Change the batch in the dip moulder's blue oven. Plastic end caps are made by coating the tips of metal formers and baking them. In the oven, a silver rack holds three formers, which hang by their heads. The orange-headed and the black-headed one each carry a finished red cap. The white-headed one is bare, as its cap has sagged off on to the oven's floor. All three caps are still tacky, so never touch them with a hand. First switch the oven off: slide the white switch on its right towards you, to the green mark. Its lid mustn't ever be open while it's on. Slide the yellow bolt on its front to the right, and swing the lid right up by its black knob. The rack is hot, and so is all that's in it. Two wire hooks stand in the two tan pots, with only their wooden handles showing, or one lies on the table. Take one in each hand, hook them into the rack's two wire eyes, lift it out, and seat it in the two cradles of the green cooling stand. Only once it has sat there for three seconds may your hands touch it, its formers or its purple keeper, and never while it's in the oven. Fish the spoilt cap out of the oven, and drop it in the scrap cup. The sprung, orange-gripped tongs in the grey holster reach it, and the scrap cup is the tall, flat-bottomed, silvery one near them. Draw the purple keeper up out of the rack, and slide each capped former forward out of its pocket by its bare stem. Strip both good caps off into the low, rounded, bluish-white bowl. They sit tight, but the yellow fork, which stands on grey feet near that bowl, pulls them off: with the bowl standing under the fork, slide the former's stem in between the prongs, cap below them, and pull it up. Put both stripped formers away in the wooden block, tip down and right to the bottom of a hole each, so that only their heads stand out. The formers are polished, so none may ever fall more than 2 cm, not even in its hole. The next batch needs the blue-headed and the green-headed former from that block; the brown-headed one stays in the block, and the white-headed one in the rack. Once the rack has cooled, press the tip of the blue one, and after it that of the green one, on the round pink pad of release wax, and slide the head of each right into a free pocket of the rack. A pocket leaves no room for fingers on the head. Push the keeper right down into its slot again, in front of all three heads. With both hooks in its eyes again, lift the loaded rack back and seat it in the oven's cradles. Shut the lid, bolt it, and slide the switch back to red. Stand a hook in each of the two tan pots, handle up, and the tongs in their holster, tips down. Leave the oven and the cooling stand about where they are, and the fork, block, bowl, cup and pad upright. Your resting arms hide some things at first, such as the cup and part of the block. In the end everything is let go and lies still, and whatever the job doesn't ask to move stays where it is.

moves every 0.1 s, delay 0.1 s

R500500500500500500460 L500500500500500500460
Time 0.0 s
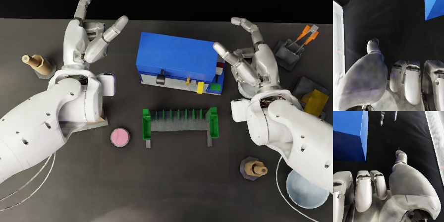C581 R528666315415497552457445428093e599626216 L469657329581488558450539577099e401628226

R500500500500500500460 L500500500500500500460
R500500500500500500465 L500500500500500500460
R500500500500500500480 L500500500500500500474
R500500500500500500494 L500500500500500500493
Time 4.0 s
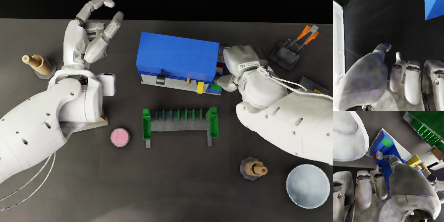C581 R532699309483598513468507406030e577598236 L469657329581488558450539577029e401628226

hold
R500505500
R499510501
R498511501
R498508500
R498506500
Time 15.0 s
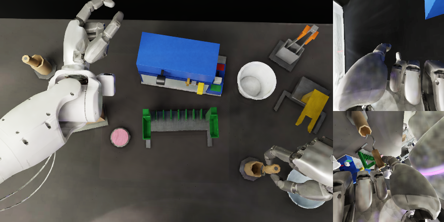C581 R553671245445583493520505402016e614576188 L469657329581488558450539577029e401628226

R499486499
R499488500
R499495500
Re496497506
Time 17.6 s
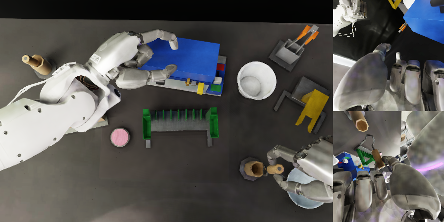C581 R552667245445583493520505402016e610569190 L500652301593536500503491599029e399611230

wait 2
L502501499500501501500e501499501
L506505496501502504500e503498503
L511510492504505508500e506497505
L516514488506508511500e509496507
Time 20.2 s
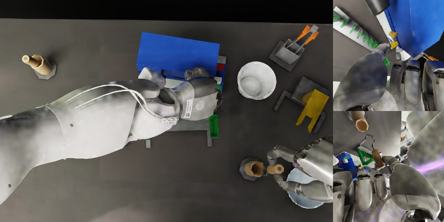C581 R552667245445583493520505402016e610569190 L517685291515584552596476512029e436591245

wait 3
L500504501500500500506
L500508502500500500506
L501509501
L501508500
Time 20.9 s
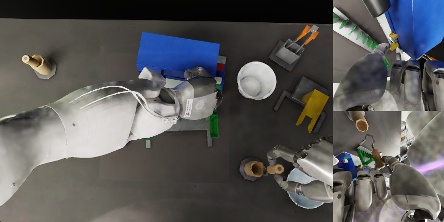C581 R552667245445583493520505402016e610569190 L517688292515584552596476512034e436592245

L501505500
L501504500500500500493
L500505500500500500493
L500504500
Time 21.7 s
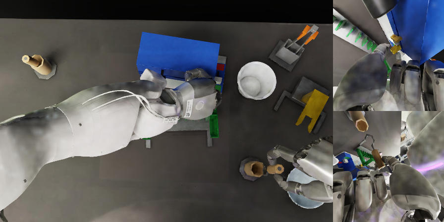C581 R552667245445583493520505402016e610569190 L518691292515584552596476512029e438595246

L500501500499500500472
L500501500499500500472
L500501499500500500488
L500500499500500500488
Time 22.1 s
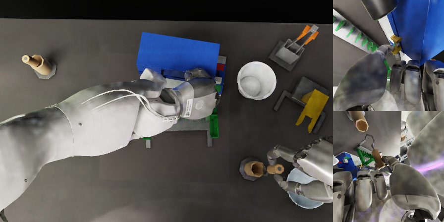C581 R552667245445583493520505402016e610569190 L518691293515584552596476512014e438595246

L500500500500500500488
L502501499
L504500499
L504500499
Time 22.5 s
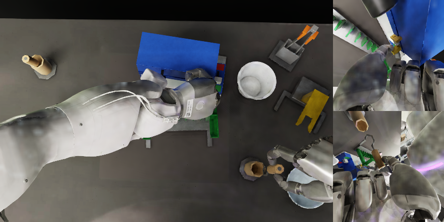C581 R552667245445583493520505402016e610569190 L518691292515584552596476512014e438595246

L503500499
L503500499
L502500499
L502500499
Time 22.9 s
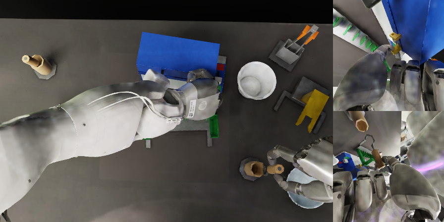C581 R552667245445583493520505402016e610569190 L519691292515584552596476512014e439595246

L504500499
L504500499
L503500499
L503500499
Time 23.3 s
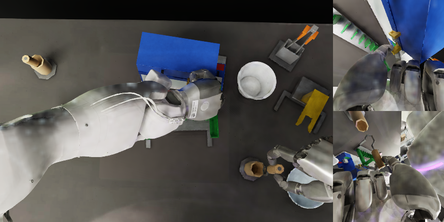C581 R552667245445583493520505402016e610569190 L521691292515584552596476512014e440596246

L503501499
L503501499
L503500499
L502500499
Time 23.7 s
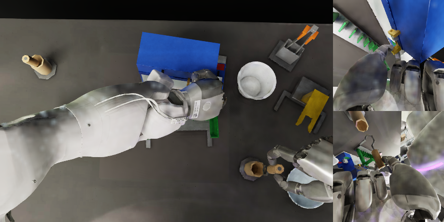C581 R552667245445583493520505402016e610569190 L522691292514584552596476512014e440596246

L502500499e497504500
L502500499e497504500
hold
hold
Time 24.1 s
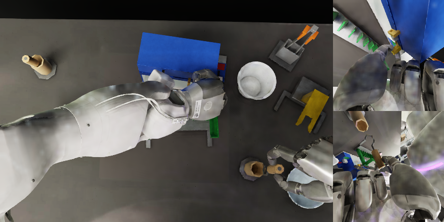C581 R552667245445583493520505402016e610569190 L522691292514584552596476513014e440597246

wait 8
L501500499500500500516
L501500499500500500516
L500495498500500500511
L498488498
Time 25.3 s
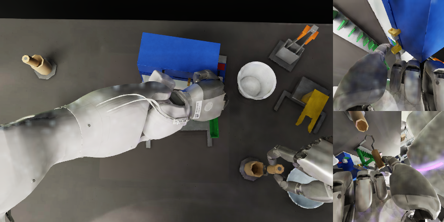C581 R552667245445583493520505402016e610569190 L522691291515584552596476512025e439596246

L498489499
L498489499
L497487499
L498492501
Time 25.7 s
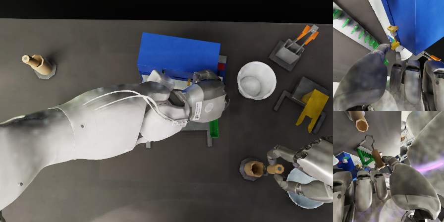C581 R552667245445583493520505402016e610569190 L522685290515584552596476512026e438593245

L499498501
hold
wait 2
L494485505500502501500e494488498
L481452509499505503500e483462490
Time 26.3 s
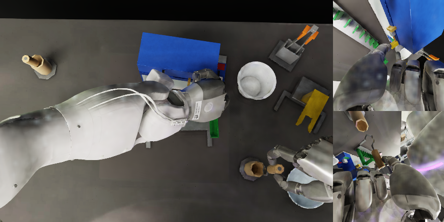C581 R552667245445583493520505402016e610569190 L520682291515584551597477511026e435587244

L473429508500507503500e476445481
L479441505501506502500e480457482
L491475502e491483492
L498496500
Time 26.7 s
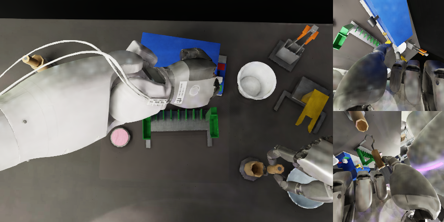C581 R552667245445583493520505402016e610569190 L512661293515585550598480504026e429574239

hold
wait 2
L489507502500502501500e498501500
L465522506500508504500e495503500
L446531506499512507500e493504500
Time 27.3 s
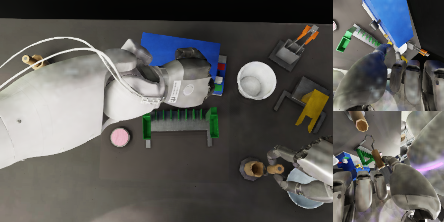C581 R552667245445583493520505402016e610569190 L505665294516586549598483498026e428574239

L454525502498510506500e494503500
L481510500499504502500e498502500
L497502500
hold
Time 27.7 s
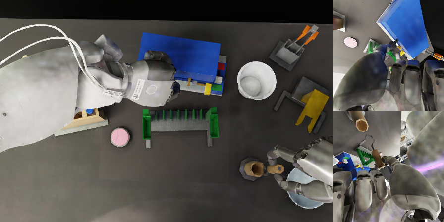C581 R552667245445583493520505402016e610569190 L494672294516587546599488490026e427575239

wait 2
L501505501500500501510
L501511503500500501510
L501509502500500500505
L501507501
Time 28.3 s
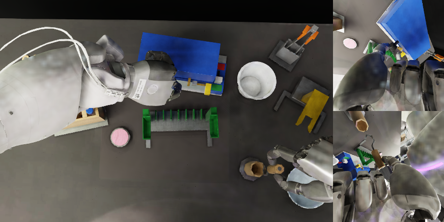C581 R552667245445583493520505402016e610569190 L494675295515587546599488490034e427577240

L501508502
L501508501
L501507501
L501505501
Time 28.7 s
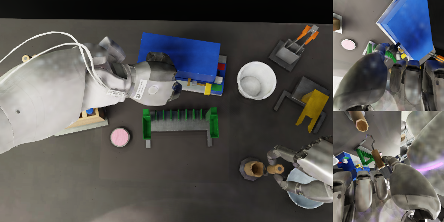C581 R552667245445583493520505402016e610569190 L494678296515587546599488490035e428579241

L500504501
L500503501
hold
L501501500500500500476
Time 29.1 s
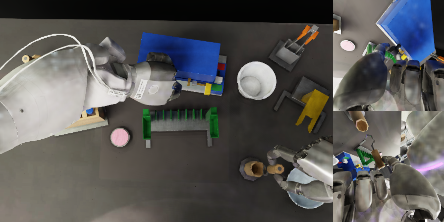C581 R552667245445583493520505402016e610569190 L494679296515587546599488490035e429580241

L501500500500500500476
L500500500500500500492
L500500500500500500495
L501500500500500500495
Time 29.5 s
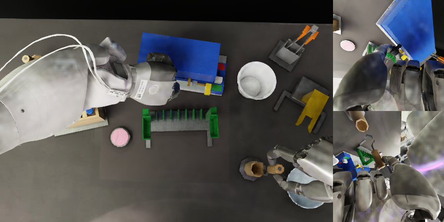C581 R552667245445583493520505402016e610569190 L494679296515587546599488490019e429580241

L501500500500500500495
L501494502501500500505
L501489505502500500500
L501487507
L502487507502500499500
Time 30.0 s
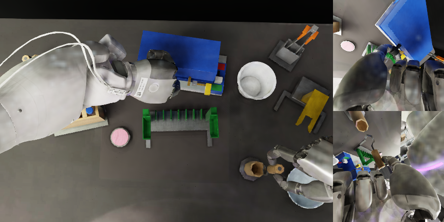C581 R552667245445583493520505402016e610569190 L494676298515587548599489489019e429579241

L501490505
L501491506502500499500
L502490508
L502490509502500500500
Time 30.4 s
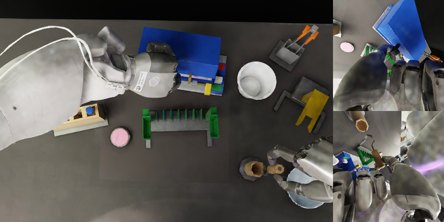C581 R552667245445583493520505402016e610569190 L495671301516585550599488489019e429577240

L502490510
L502490510502500500500
L502492508
L502493510502500500500
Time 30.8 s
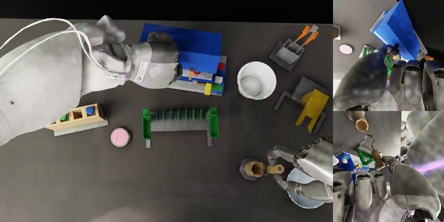C581 R552667245445583493520505402016e610569190 L495667305516584552599488489019e429576240

L502493511
L502494511502500499500
L503494511
L503494511502500500500
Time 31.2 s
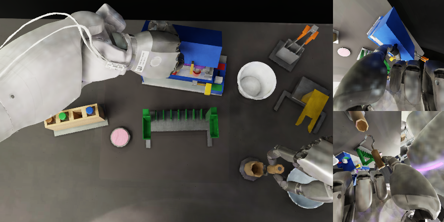C581 R552667245445583493520505402016e610569190 L496664310517582555599488488019e430577241

L502495510
L502496511502500500500e498509503
L503497512e498511503
L503498513501500499500
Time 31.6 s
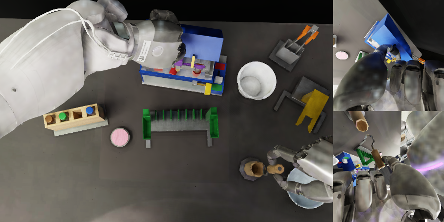C581 R552667245445583493520505402016e610569190 L497662315516580557599488488019e431579242

L503498513502500499500
L503498512
L502499511501500500500
L503500511502500499500
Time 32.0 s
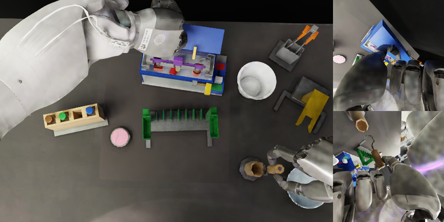C581 R552667245445583493520505402016e610569190 L498661321517579559599488488019e433583243

L503501512
L503502511502500500500
L502502510
L502502509e501513503
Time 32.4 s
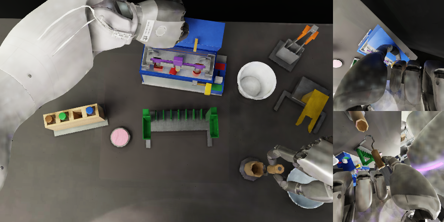C581 R552667245445583493520505402016e610569190 L499662326517577562598488488019e436587244

L502502508501500499500e500512502
L502501507
L502501505
L502501505501500500500
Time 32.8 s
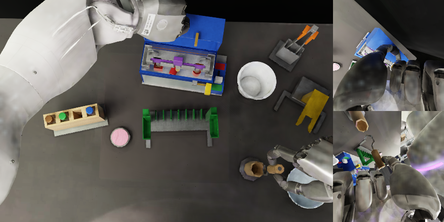C581 R552667245445583493520505402016e610569190 L499662329518576562598487488019e437591245

L502502505
L502502505
L501501504
L501501504501500499500
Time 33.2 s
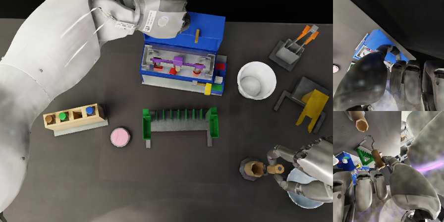C581 R552667245445583493520505402015e610569190 L500663331518576563598488487019e439593246

L502501504
L502501503
L501501503
L501501502
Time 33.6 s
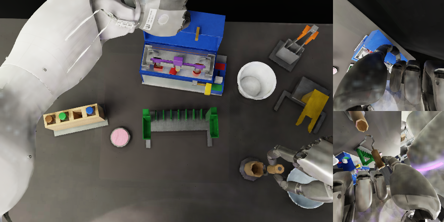C581 R552667245445583493520505402015e610569190 L500664333518575564598487487019e440595246

L501501501
L501501502501500500500
L501501503
L501501503e500508501
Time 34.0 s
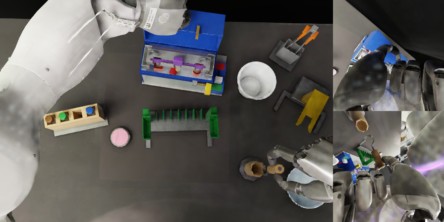C581 R552667245445583493520505402015e610569190 L500664334518574564598487487019e441596246

L501501502e499508500
L501501503
L501502503
L501502503501500499500
